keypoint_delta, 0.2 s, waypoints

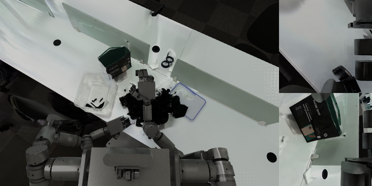R -1 979 452, -43 68 59, -48 38 -79, 54, tips -59 -60 141, -72 -121 139, -49 -140 138, -6 -90 63. L -115 1337 243, 0 99 17, 66 -12 74, 26, tips -57 90 120, -59 120 117, -35 144 124, -11 105 33. Camera 1348, 1 94 35, 100 -1 0

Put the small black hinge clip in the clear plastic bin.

R500500500502498504498501496t500499500i500500500m500500500r500500500 L500502500504499504498501497i500500500m500500500r500500500
